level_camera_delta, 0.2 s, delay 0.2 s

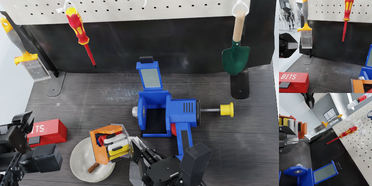R -141 692 286, -62 8 78, 69 54 49, 7. L -390 630 350, 1 42 91, 9 90 -42, 0. Camera 856, -16 84 52, 98 19 0

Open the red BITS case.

R508497501478506525493 L483527483498483468500
